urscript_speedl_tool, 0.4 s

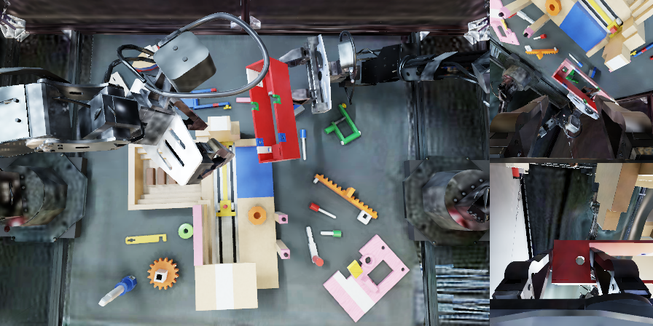R 64 555 237, -98 -14 -14, 13 8 -99, 46. L -45 414 85, 58 81 9, -59 35 73, 61. Camera 699, 0 99 12, 100 0 0

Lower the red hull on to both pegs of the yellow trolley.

speedl(in_tool([0.000, 0.000, 0.000, 0.00, 0.00, 0.00]), a=5) # right
rq_move(253) # right
speedl(in_tool([-0.028, 0.018, 0.067, -0.01, -0.05, -0.69]), a=5) # left
rq_move(0) # left
